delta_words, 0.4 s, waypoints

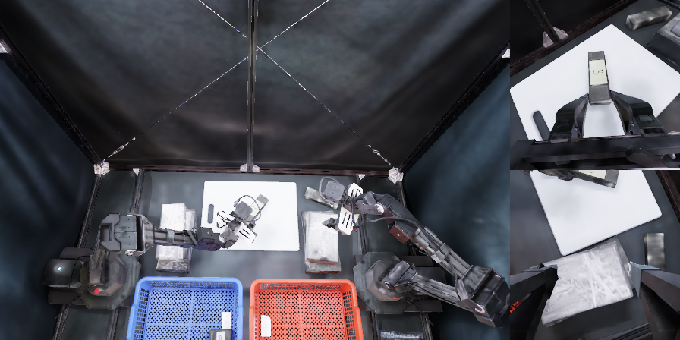R 256 1016 378, -44 88 19, 39 0 92, 60. L -1 1222 423, 43 68 59, 81 -1 -58, 42. Camera 1255, 2 89 46, 100 -3 0

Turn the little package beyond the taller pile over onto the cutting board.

R right 1 tipaway 0 L left 1 down 10 near 2 tipnear 1 tipleft 1 open 13
